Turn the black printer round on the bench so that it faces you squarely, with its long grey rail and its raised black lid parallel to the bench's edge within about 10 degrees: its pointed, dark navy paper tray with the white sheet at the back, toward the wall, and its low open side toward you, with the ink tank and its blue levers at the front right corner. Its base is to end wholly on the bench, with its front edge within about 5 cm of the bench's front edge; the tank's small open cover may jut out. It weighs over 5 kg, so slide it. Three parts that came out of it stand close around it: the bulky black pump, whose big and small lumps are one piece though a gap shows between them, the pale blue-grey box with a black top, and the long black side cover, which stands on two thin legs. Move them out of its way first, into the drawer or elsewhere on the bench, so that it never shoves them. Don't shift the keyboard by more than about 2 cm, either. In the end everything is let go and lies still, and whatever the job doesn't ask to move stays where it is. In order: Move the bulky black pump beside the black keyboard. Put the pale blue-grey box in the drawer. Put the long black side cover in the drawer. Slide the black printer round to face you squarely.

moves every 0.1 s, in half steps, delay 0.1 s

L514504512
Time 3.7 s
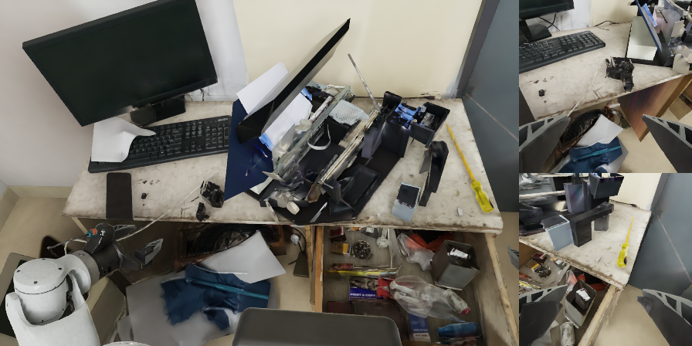C553 R606686333478558578595496529079e575671223 L406689356539559571588499452079e418675244

L528508524498498502500
L551514543496496503500
L567516556494496503500e505508532
L579518565494498503500e508510541
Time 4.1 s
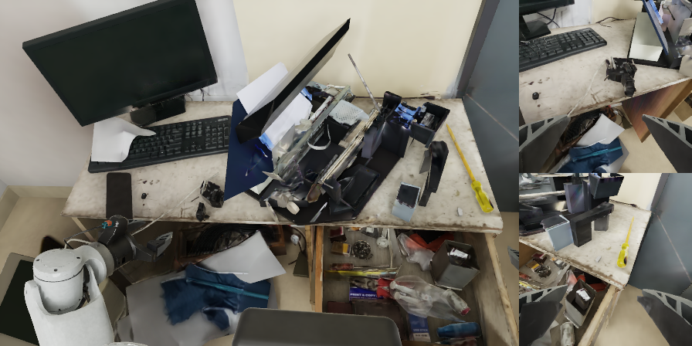C553 R606686333478558578595496529079e575671223 L414692363535562570590500456079e420677249

L579518565496500503500
L569516556496500501500
L556514546496498501500
L540510534
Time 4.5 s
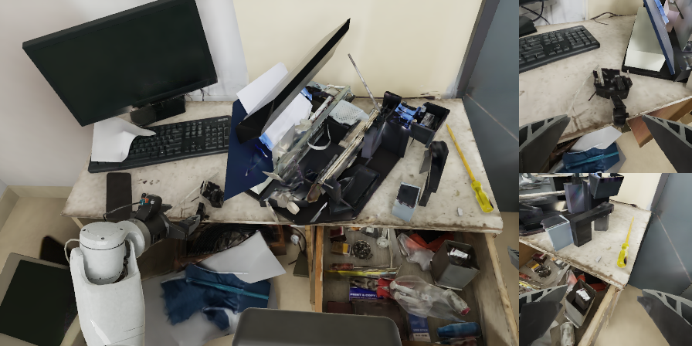C553 R606686333478558578595496529079e575671223 L426696375532565569591500458079e422679256

L532508523498500500500
L514504512
L507500505e513504508
Le512504502
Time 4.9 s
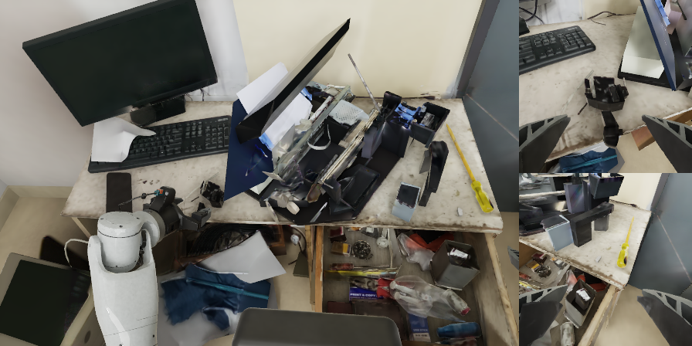C553 R606686333478558578595496529079e575671223 L430697378532566568591500458079e424679260

hold
hold
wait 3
L507516517500506500500
L515532534500510500500
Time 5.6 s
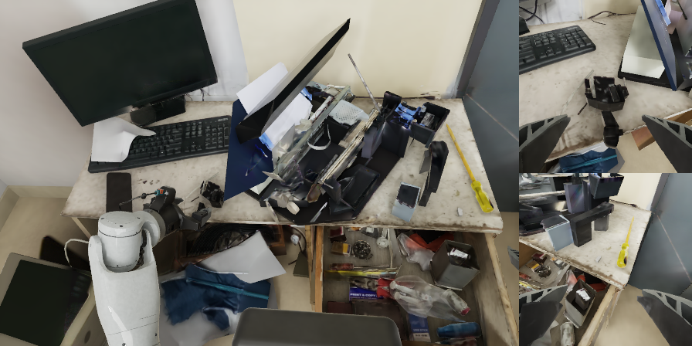C553 R606686333478558578595496529079e575671223 L430698379533565568590500457079e426680262

L525546547500512500500
L529550554500512500500
L525542543498506498500
L519530530
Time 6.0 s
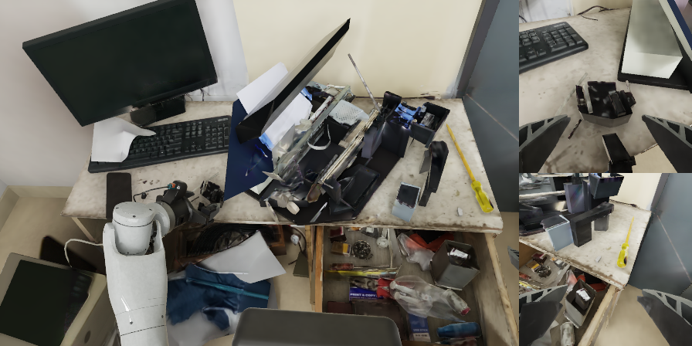C553 R606686333478558578595496529079e575671223 L435707389537566566587500450079e426679269

L513516516500500500462
L509508507500500500462
L504504501500500500474e513502504
L504504499500502500474e511502504
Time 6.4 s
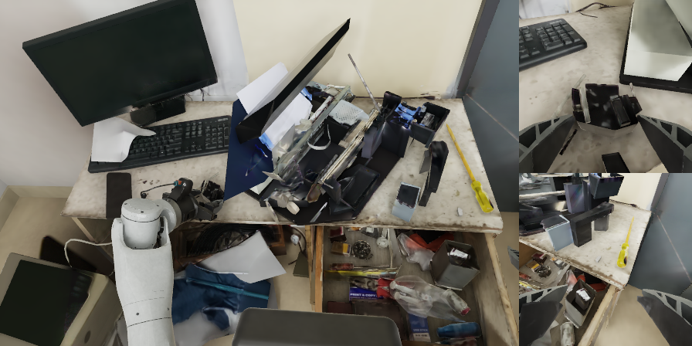C553 R606686333478558578595496529079e575671223 L436709391537565566587501451068e428679272

L502502500500500500474
hold
hold
hold
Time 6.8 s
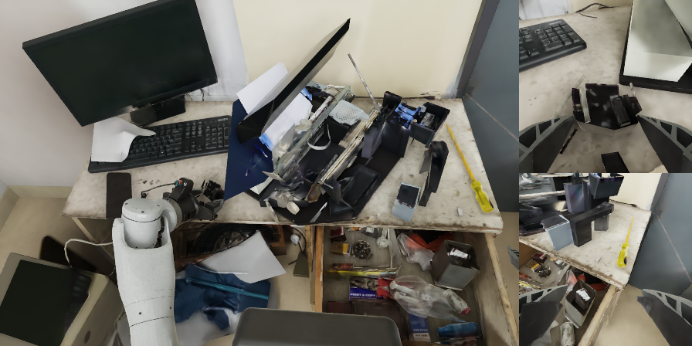C553 R606686333478558578595496529079e575671223 L436709391537565566587500450068e429680272

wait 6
L492486503
L483468507
L450462528500498500490
L422462546504496499490
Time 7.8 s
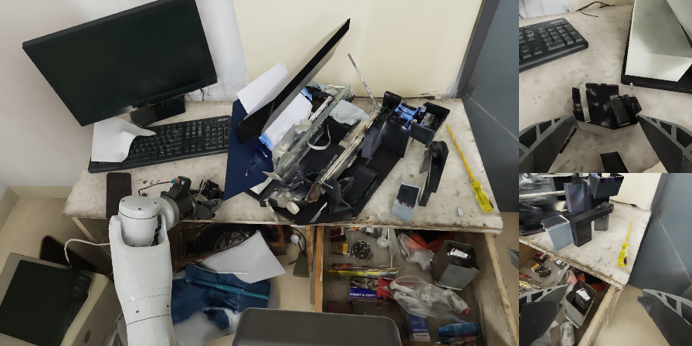C553 R606686333478558578595496529079e575671223 L434707392537566565587500451067e427679274

L403476555504492499490
L404486557502490500490
L420500549502492498490
L435510540
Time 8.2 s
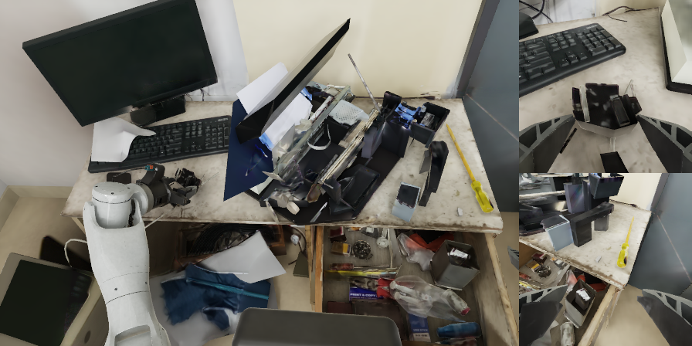C553 R606686333478558578595496529079e575671223 L415705403533566567589500455067e420673284

L459518524
L476516514
L491506507
L493498505
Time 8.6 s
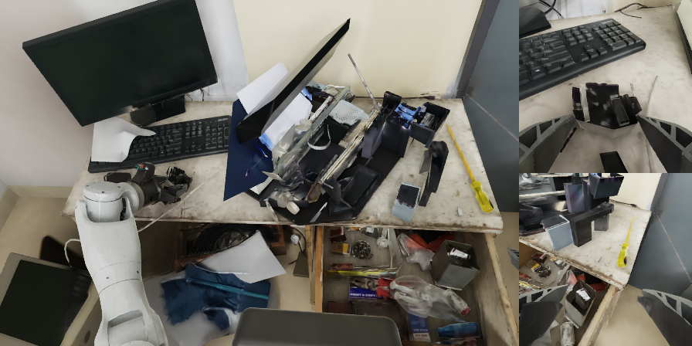C553 R606686333478558578595496529079e575671223 L410709406534565568589500455067e418671288

L494498503
L494498501
L494498501
L494498501
L496498501
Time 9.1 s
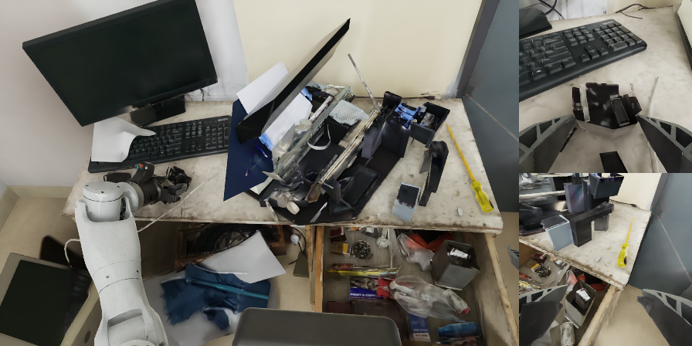C553 R606686333478558578595496529079e575671223 L409709406534565568590500456067e418670289

hold
hold
hold
L500498500500498500514
L500500500500498500513
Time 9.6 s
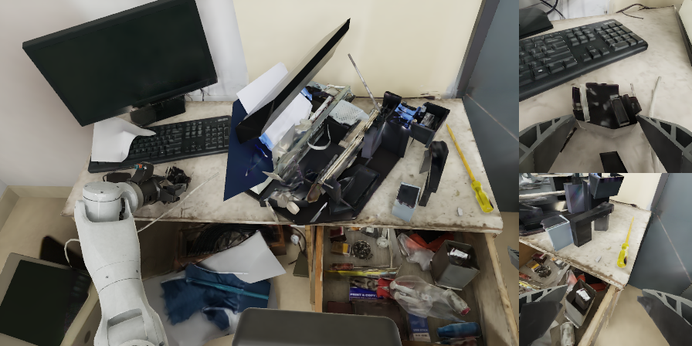C553 R606686333478558578595496529079e575671223 L409709406533565568590500457068e418670288

L496484488500500500510
L490468477
L480444461
L476430449
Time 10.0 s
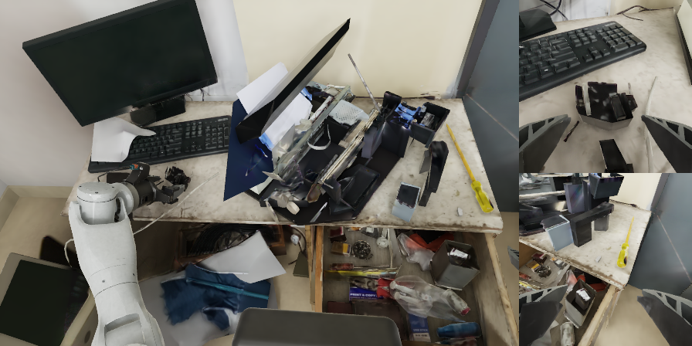C553 R606686333478558578595496529079e575671223 L407705402533566568590499457078e416671286

L475430453
L478436459
L487454470
L491466479
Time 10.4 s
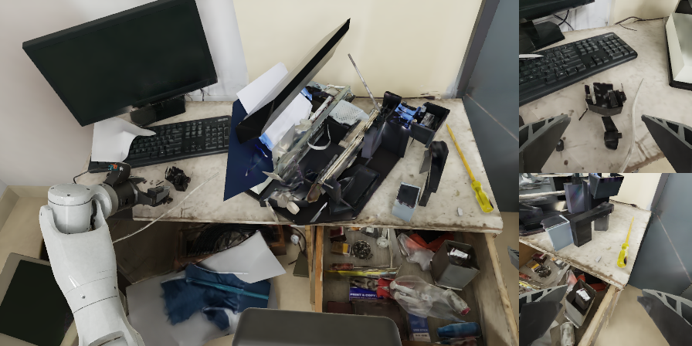C553 R606686333478558578595496529079e575671223 L403692393533566568590500457078e411671280

L498484490
L498492498
hold
hold
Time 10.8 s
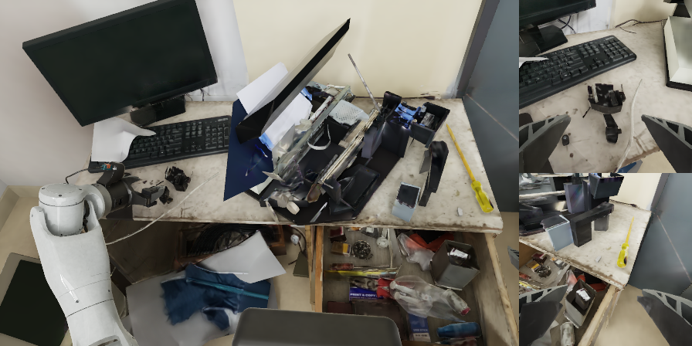C553 R606686333478558578595496529079e576671224 L402689392533566568590500457078e410670278

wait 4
R482498515495490497500
R464496532491482493500
R438492558484468490500
R416492576480456487500
R404490590479450483500
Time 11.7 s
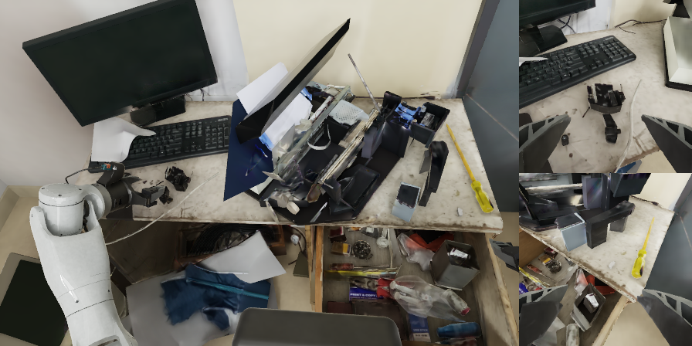C553 R594685343467568565587495550079e588665234 L402689392533566568590500457078e410670278

R401492594477448481500e601418630
R405498593477450481500e577414646
R417504592479454481500
R426504582484462486500
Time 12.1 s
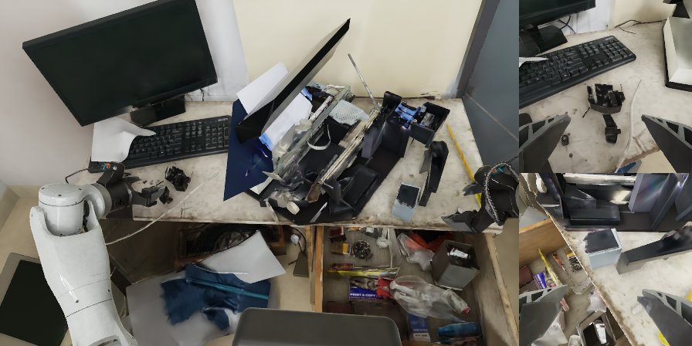C553 R576686359457580541566497575079e601654256 L402689392533566568590500457078e410670278

R437500574488468490500
R453500552493478493500e487460585
R465498538495486495500e495460557
R493500519497494494500
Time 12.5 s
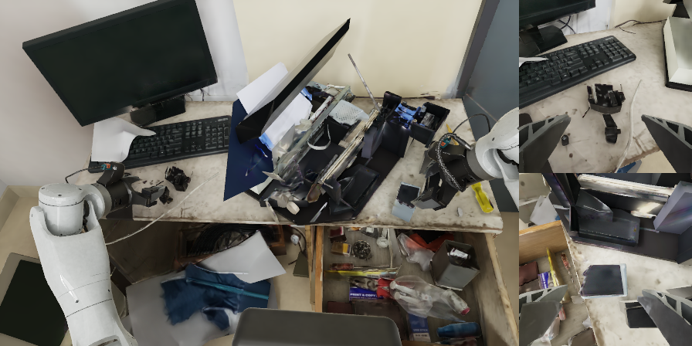C553 R563688372456586524548500587079e599646278 L402689392533566568590500457078e410670278

R497498509
hold
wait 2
Re516474498
Re530448497
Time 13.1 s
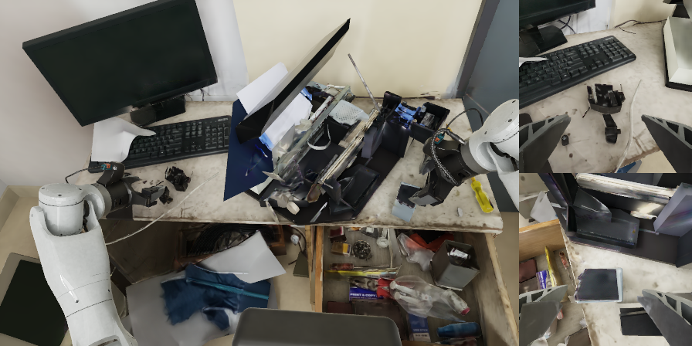C553 R562688373455586524548501588079e600642281 L402689392533566568590500457078e410670278

R510500498e534434499
R508500499
R515500504
R513494508
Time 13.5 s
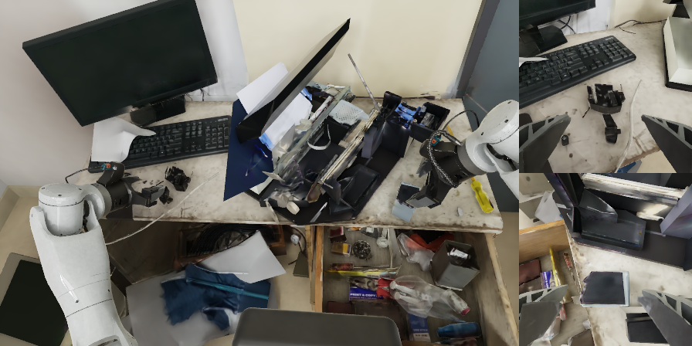C553 R562688372456587522546501589079e603636281 L402689392533566568590500457078e410670278

R509496505
R507498503
hold
hold
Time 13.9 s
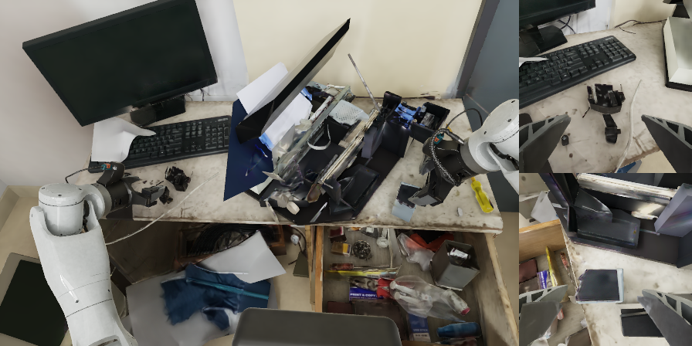C553 R563688372456587524548500588079e604635281 L402689392533566568590500457078e410670278

hold
hold
hold
hold
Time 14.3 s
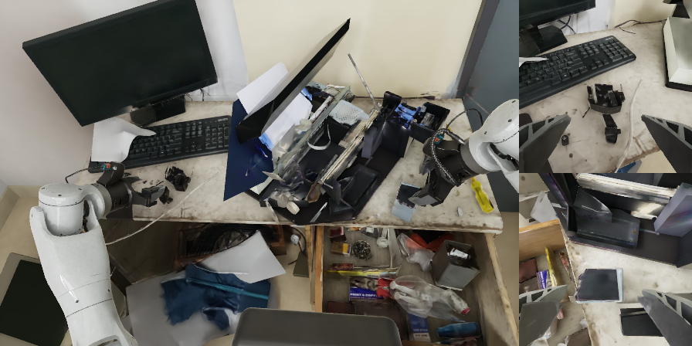C553 R563688372456587524548500588079e604635281 L402689392533566568590500457078e410670278

R492516501
R484532504500498500500
R474550504
R475556506
R478548503
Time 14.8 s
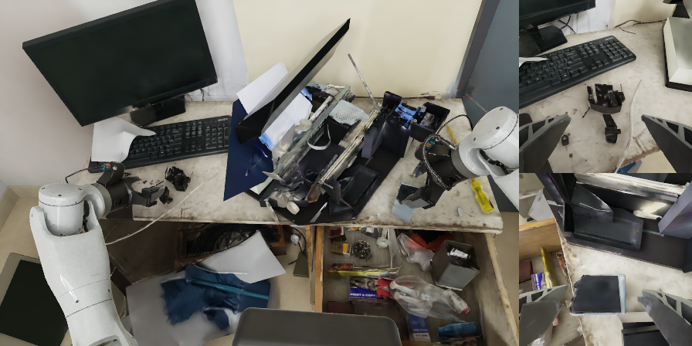C553 R559695374456587524547499588079e602637282 L402689392533566568590500457078e410670278

R484536502
R492522503498500500460
R496514501498500500460
R500508500498500500470
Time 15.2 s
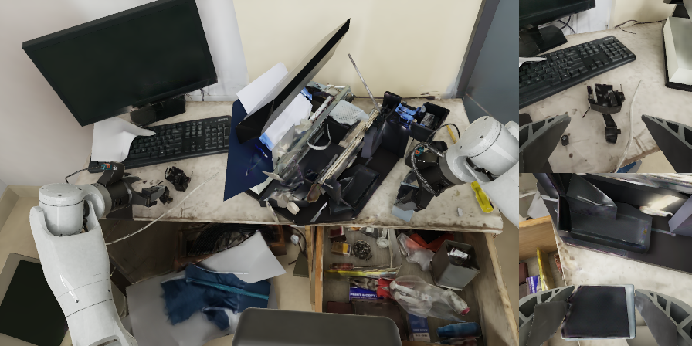C553 R557699375456587524547500588058e600640283 L402689392533566568590500457078e410670278

R500506498500500500478
R500506498500500500478
R500506498498500500478
R502506498
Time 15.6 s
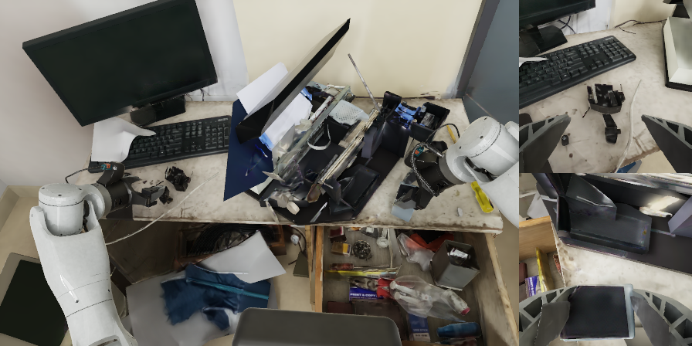C553 R557699375456586524547500589058e600640284 L402689392533566568590500457078e410670278

R502506498
R501506496
R501506496
R494488487
R488472476
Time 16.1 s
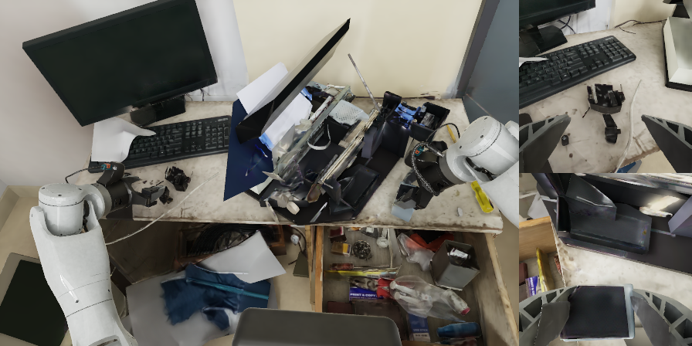C553 R556699374456587523547500588058e601639282 L402689392533566568590500457078e410670278

R464456453500494500490
R448450437502490502490
R427470418502484502490
R417492408502480500490
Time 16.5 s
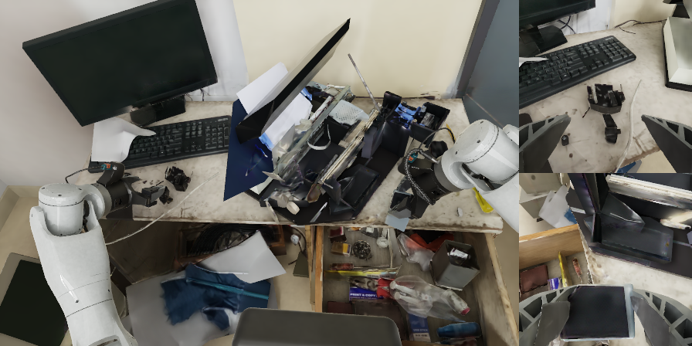C553 R547692362455587520542500591058e604638277 L402689392533566568590500457078e410670278

R410502401500476500490
R412502402500476500490
R410504401500476500490
R410504399500476502490
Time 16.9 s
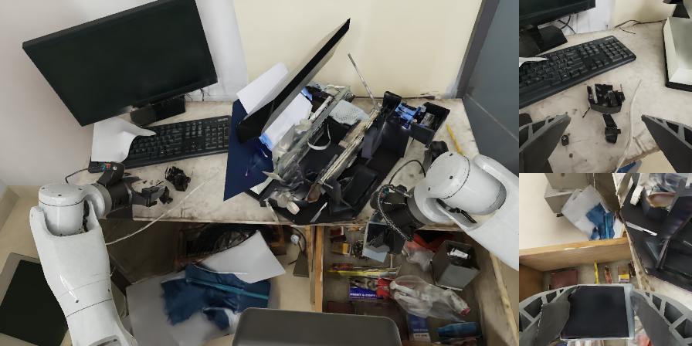C553 R529693342452587512526501597058e606641272 L402689392533566568590500457078e410670278

R419530407500476502490
R426556414500476500490
R445590434498476500490
R465610455498476502490
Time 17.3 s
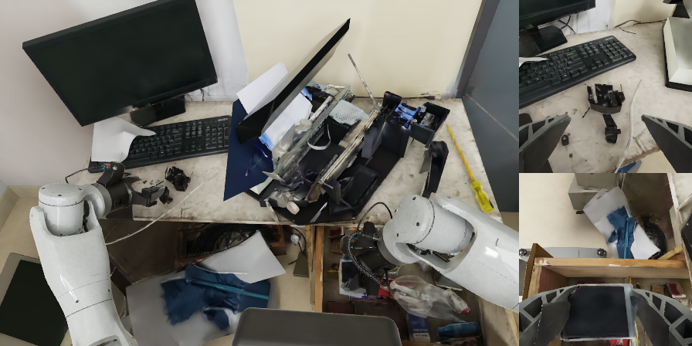C553 R514704326450587505508499600058e603646270 L402689392533566568590500457078e410670278

R486620474498486500490
R491616481498490500490
R496596488498494500490e482522503
R499578494e484518504
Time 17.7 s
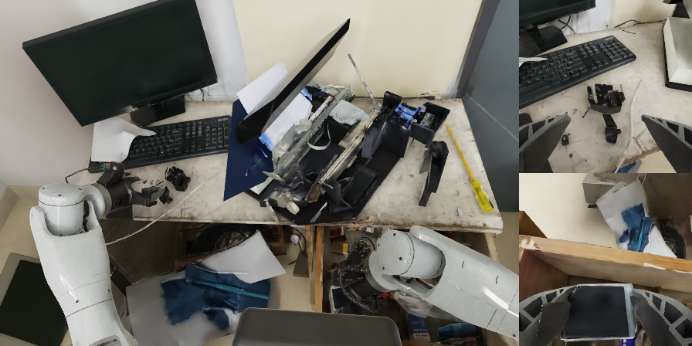C553 R512727322450587500500500600058e599652270 L402689392533566568590500457078e410670278

R500552500
R498538500
R498518502
R498504502
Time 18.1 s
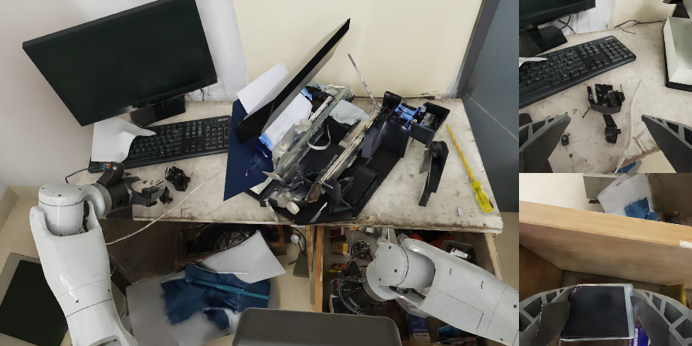C553 R512736321450587499500500600058e597654270 L402689392533566568590500457078e410670278

R499496504
R499496504
R499496504
R499496504
R499496504
R499498504
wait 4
R500502500500500500517
R500506500500500500517
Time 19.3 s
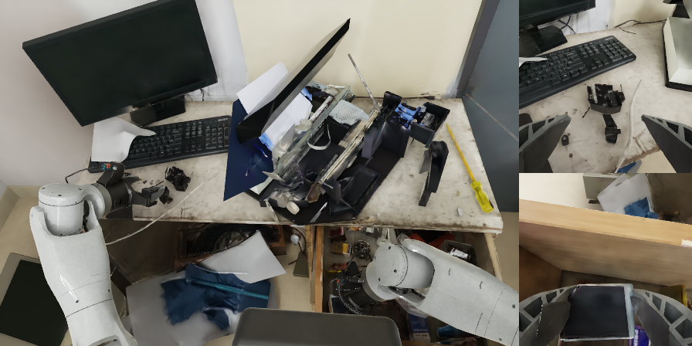C553 R512736322450587500500500600061e597654270 L402689392533566568590500457078e410670278

R500506500500500500513
R502504498
R501504496
R501504496
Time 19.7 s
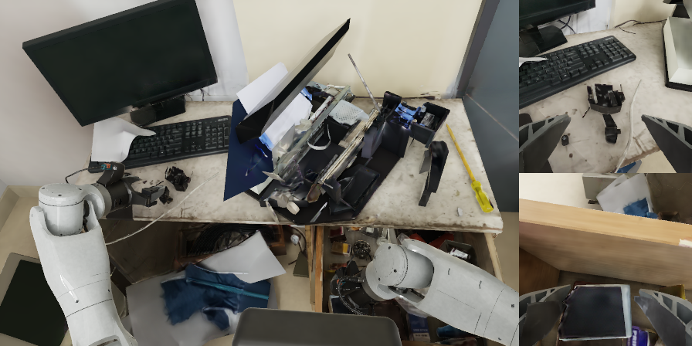C553 R512736322450587500500500600074e598654270 L402689392533566568590500457078e410670278

R501504496
R501504496
R501502496
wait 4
R506478499
R510456500
R518420509502504500500
R524392514502508500500
R528374522502518502500
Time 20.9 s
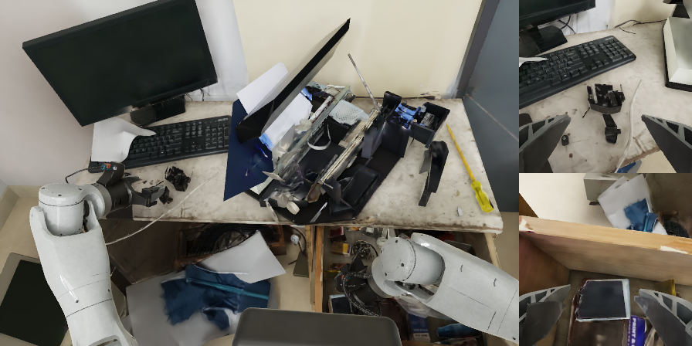C553 R516723321450587500503502600074e602649268 L402689392533566568590500457078e410670278

R531366528504526501500
R541370540506534501500
R550376551509540503500
R569408566511550504500
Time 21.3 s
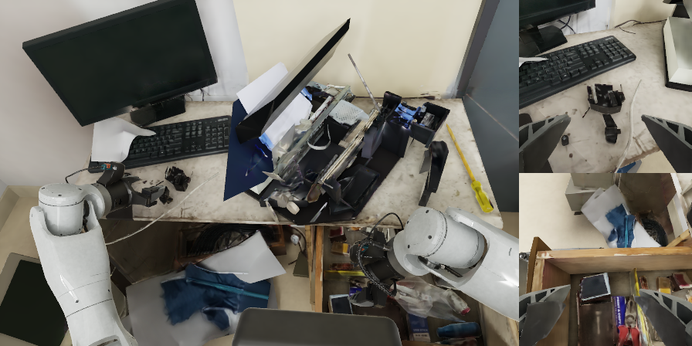C553 R523697328451586514527500596074e608640263 L402689392533566568590500457078e410670278

R582438574511556508500
R588470575509558509493
R591486577511558508493
R590494575512558510493e509486468
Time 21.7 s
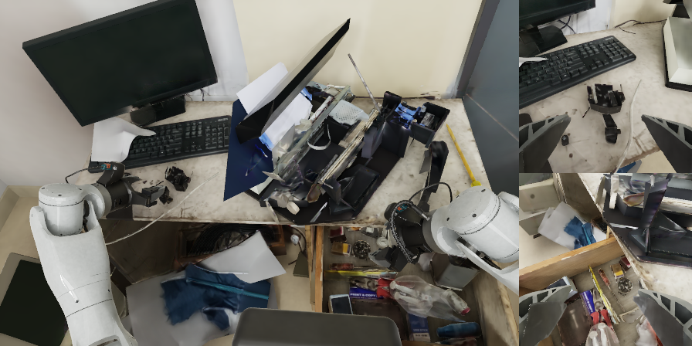C553 R540688345457580541564495576068e612637255 L402689392533566568590500457078e410670278

R590496575512556510500e507488479
R595496577511556508495
R589494579512558510500
R581494577508558511495
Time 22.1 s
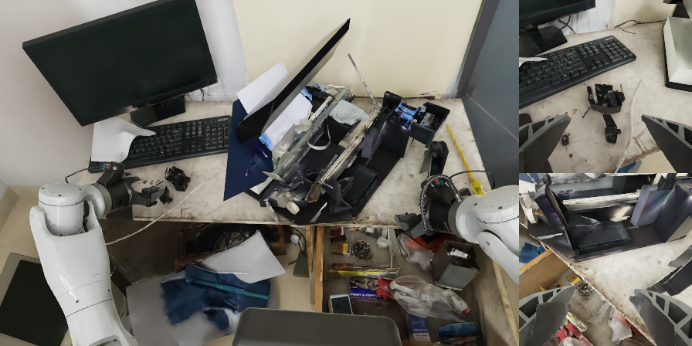C553 R559686362474573564590495542062e610640252 L402689392533566568590500457078e410670278

R574492576504558512500e475546532
R558492574495558509500e463548562
R550488575490556503500
R527484571489550506500
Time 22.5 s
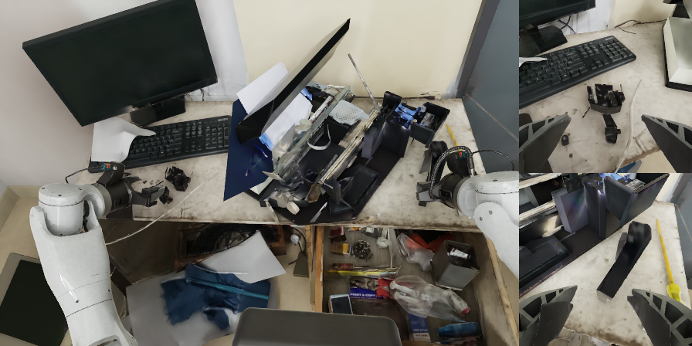C553 R574687375501575566600499500059e603650262 L402689392533566568590500457078e410670278

R520486566485548506500
R511486557485540506500e460490597
R505486548487532506500e482464584
R513486534492522499500
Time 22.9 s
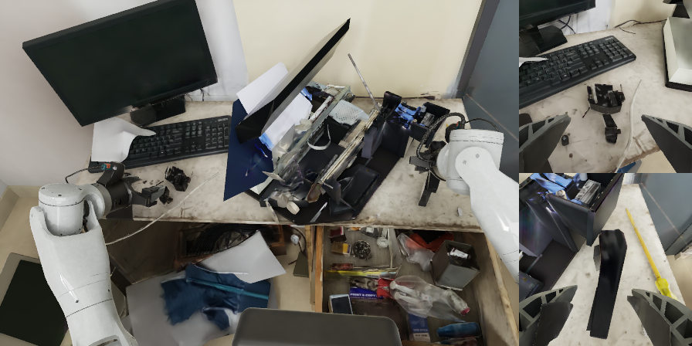C553 R578686385517583554595500469059e592655279 L402689392533566568590500457078e410670278

R504490526494514501500
R500496512496508501500e501480522
R499494506e509482509
R505494503
